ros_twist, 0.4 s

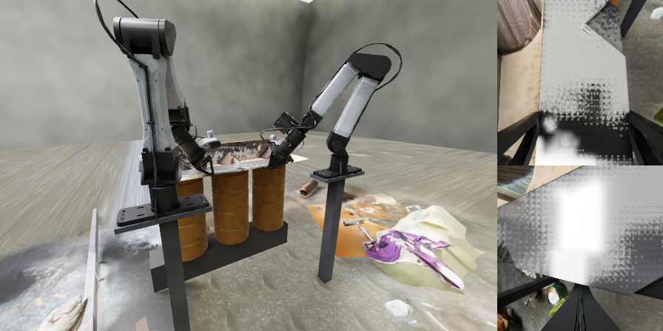R 178 -112 3, 39 47 -79, 1 -86 -51, 0. L 237 135 19, 7 -55 -83, -100 -1 -8, 91. Camera -483 332 238, 85 -45 -28, -46 -89 -1

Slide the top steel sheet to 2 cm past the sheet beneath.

right_twist: {linear: {x: 0.000, y: 0.000, z: 0.000}, angular: {x: 0.00, y: 0.00, z: 0.00}}
right_gripper: {position: 0.000}
left_twist: {linear: {x: 0.004, y: 0.021, z: -0.002}, angular: {x: -0.01, y: -0.01, z: -0.02}}
left_gripper: {position: 0.080}
